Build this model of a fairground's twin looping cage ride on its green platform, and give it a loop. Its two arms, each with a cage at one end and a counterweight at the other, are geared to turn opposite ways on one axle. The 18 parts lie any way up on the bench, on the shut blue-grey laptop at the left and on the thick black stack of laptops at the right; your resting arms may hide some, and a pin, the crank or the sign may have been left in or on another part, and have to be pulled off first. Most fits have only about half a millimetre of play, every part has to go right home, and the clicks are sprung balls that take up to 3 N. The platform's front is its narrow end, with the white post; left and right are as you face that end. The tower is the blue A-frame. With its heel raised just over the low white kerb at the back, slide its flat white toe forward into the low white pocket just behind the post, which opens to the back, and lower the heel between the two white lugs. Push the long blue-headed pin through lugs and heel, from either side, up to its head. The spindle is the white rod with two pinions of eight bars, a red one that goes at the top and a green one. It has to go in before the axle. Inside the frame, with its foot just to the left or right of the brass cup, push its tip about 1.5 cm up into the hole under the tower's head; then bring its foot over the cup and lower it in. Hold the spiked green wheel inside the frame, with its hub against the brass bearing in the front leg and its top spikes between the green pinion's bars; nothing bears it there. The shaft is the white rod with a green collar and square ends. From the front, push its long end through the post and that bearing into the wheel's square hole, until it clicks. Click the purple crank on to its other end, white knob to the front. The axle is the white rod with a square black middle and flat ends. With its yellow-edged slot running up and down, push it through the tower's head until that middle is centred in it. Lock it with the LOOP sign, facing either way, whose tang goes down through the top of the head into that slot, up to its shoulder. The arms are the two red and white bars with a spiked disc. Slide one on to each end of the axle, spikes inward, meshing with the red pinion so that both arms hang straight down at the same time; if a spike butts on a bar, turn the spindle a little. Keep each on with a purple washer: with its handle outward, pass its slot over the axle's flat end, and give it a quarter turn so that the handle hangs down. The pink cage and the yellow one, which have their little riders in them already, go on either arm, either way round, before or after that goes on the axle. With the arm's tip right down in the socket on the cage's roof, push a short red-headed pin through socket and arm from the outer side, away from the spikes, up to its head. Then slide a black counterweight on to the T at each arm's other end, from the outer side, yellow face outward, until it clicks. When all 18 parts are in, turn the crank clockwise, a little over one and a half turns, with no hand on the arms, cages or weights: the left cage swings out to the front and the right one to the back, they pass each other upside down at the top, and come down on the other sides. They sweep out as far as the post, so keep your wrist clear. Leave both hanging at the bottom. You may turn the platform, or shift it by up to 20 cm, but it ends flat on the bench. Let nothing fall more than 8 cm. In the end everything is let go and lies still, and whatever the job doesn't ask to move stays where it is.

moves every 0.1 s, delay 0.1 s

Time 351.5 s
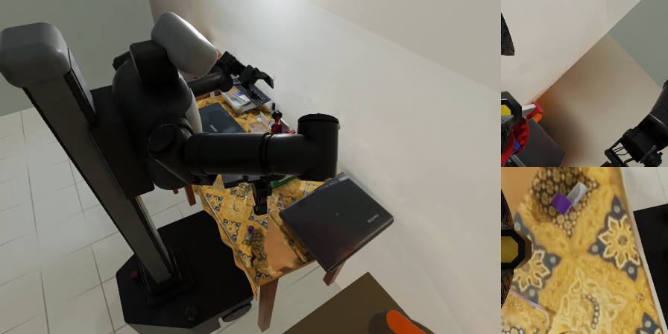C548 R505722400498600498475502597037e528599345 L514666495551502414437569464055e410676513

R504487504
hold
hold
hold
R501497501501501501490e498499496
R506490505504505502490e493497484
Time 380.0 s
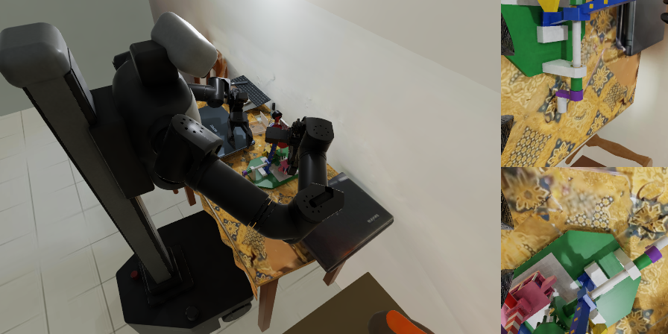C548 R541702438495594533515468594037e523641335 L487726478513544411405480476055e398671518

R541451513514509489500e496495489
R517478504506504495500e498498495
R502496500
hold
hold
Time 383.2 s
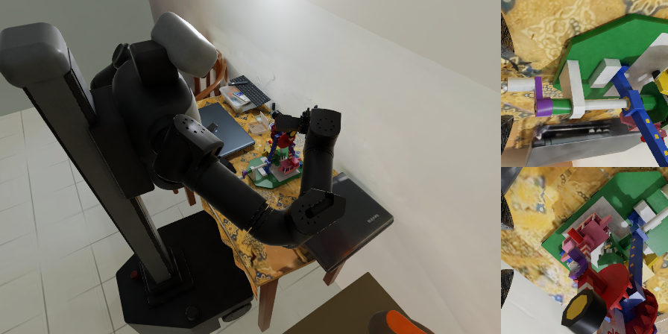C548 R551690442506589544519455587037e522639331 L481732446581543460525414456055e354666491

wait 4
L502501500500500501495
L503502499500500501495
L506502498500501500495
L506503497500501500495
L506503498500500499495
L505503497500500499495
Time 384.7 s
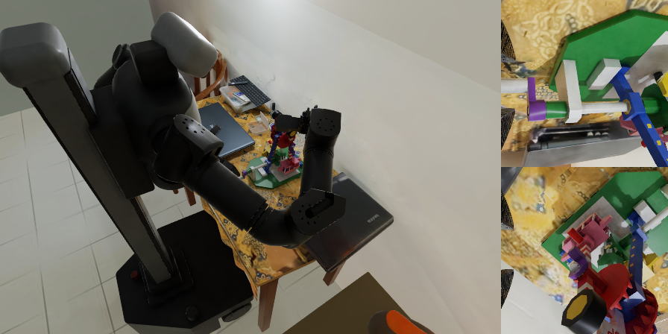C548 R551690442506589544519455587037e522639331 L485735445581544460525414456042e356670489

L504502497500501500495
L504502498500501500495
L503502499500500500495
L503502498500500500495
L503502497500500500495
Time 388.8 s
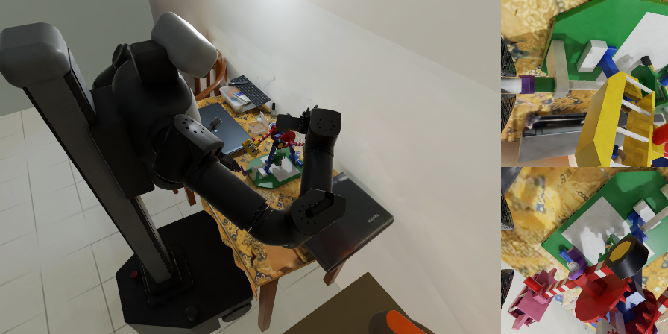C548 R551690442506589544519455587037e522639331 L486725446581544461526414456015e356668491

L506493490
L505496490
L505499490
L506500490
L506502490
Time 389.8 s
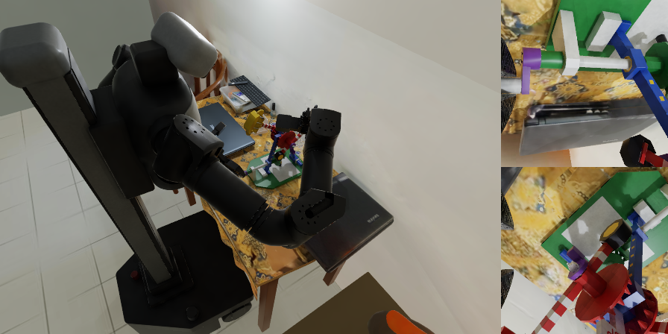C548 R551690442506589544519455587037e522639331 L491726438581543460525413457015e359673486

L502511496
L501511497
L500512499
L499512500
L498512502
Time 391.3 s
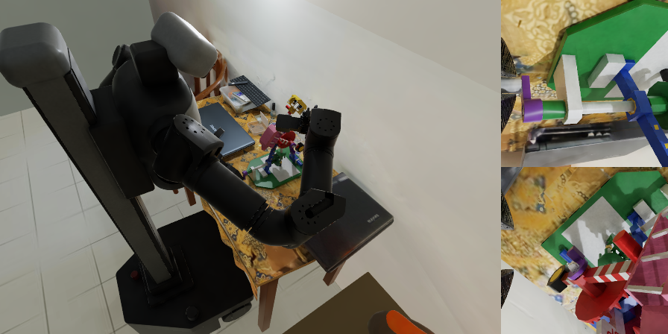C548 R551690442506589544519455587037e522639331 L488736442581543460525413457015e359673487

L495497509
L495495508
L496494508
L496493506
L497492505
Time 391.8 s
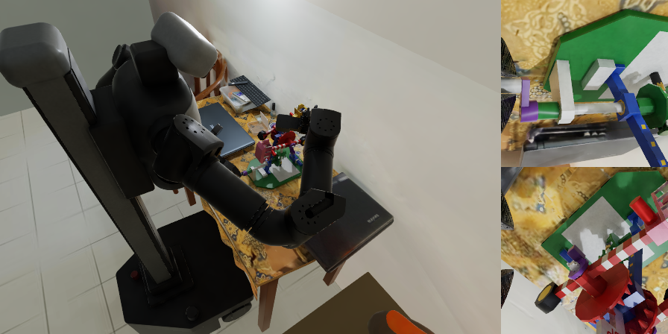C548 R551690442506589544519455587037e522639331 L486734446581544460525413457015e357670490

L498491504
L498490503
L499489501
L500489500
L501490498
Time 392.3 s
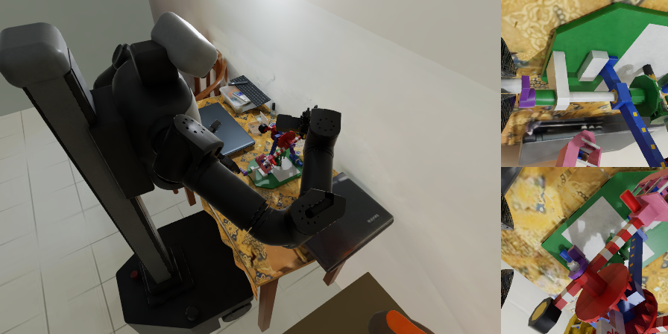C548 R551690442506589544519455587037e522639331 L485729448581544460526414457015e356668492

L502491497
L503491495
L503491494
L504492492
L505494492
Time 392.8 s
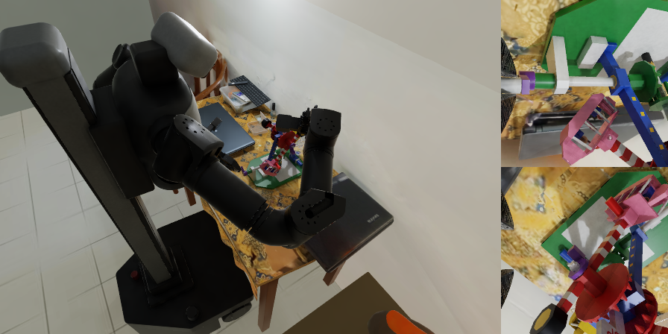C548 R551690442506589544519455587037e522639331 L486725446581544460526414456015e356668492

L503496494
L503498495
L503499494
L503499493
L503500494
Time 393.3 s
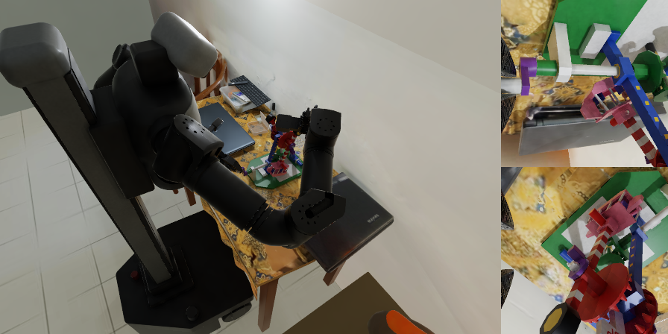C548 R551690442506589544519455587037e522639331 L488723443581544460525414457015e356669490

L503500494
L503501495
L503501495
L502502496
L502502496
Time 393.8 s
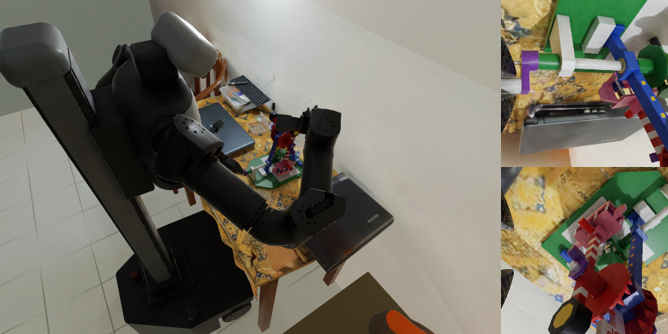C548 R551690442506589544519455587037e522639331 L489724440581544460525413457015e357671488

L502502496
L502502496
L502503497
L501502498
L501502498
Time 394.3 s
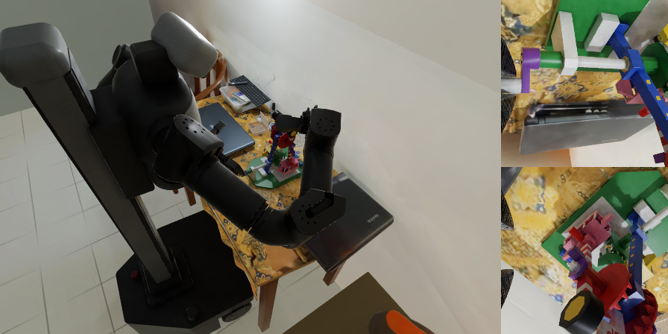C548 R551690442506589544519455587037e522639331 L490724439581544460525413457015e358672487

L502503497
L502504497
L502504497
L501504497
L501502498
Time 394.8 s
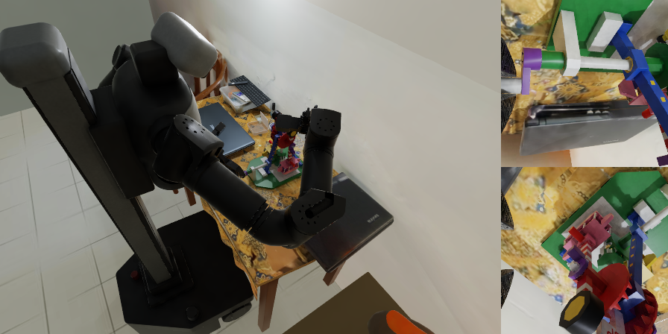C548 R551690442506589544519455587037e522639331 L491725438581544460525413457015e359673486

hold
hold
hold
hold
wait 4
L500500500500500500519
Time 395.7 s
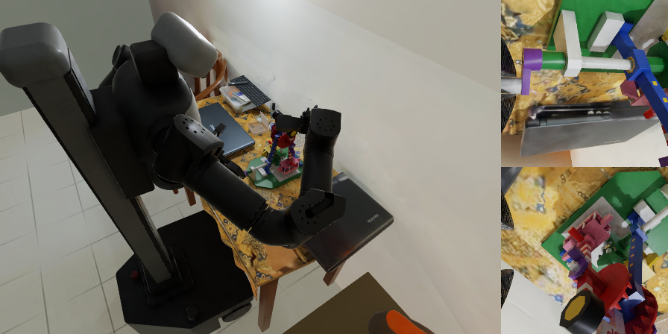C548 R551690442506589544519455587037e522639331 L491726438581544460525414457015e359673486

L500500500500500500519
L500500500500500500515
L500500500500500500506
hold
hold
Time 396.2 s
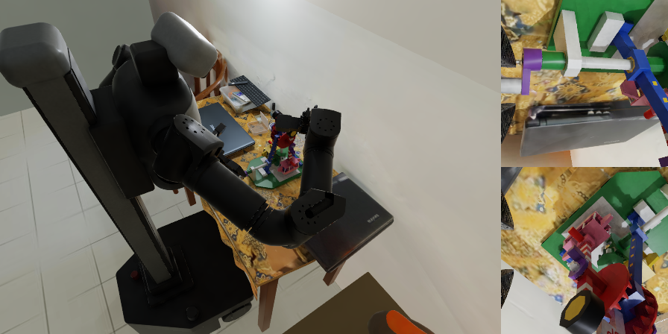C548 R551690442506589544519455587037e522639331 L491726438581544460525414457033e357671487

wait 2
L483486509
L466472517
L456467521
L455467520
L472481512
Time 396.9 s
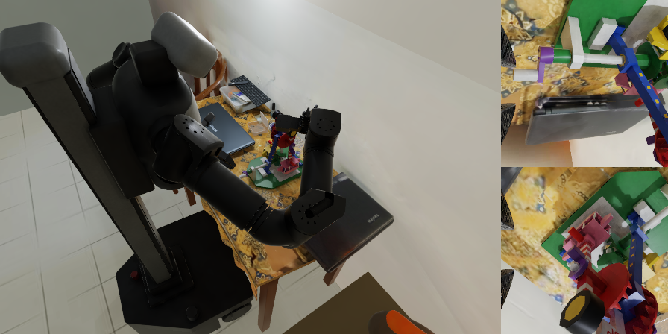C548 R551690442506589544519455587037e522639331 L476713445581543460525413457033e349659494

L490495503
hold
hold
hold
hold
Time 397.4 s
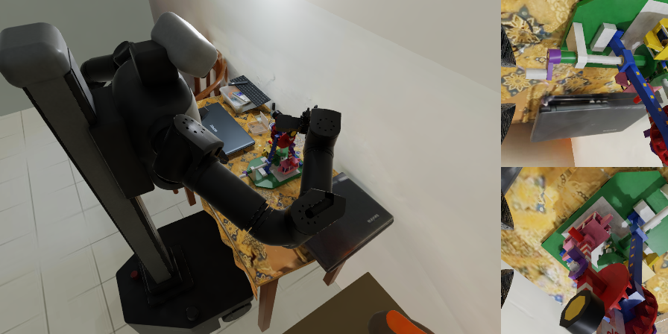C548 R551690442506589544519455587037e522639331 L474712446581544460525414457033e346651497

hold
hold
hold
hold
hold
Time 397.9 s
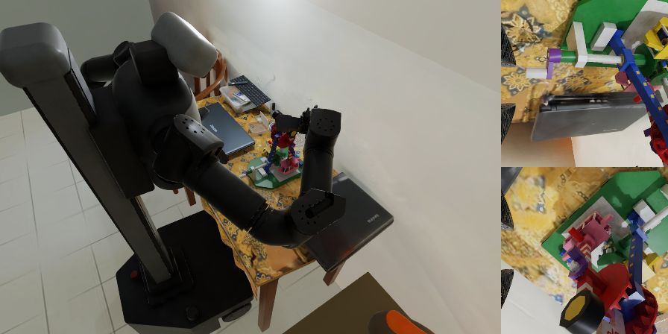C548 R551690442506589544519455587037e522639331 L474712446581544460525414457033e346651497

hold
hold
hold
hold
hold
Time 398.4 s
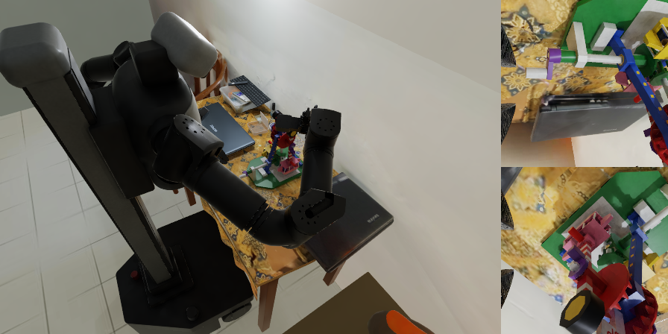C548 R551690442506589544519455587037e522639331 L474712446581544460525414457033e346651497

done
